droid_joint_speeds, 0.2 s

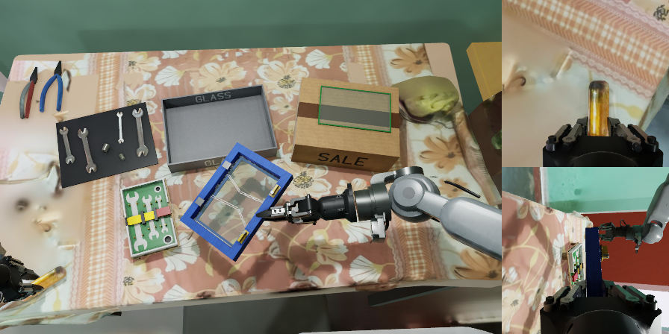R joints 21 20 -83 110 -39 39 20, 346 -7 142, -2 97 -24, -2 24 97, 24. L joints -1 16 52 -109 -19 30 63, 242 502 18, 2 -12 -99, -84 -54 5, 29. Camera 117 26 916, 41 -1 -91, -4 -100 0

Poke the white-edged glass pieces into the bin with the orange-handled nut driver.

[0.00, 0.00, 0.00, 0.00, 0.00, 0.00, 0.00, 1.00, -0.02, 0.04, -0.07, 0.00, 0.02, 0.00, 0.12, 1.00]
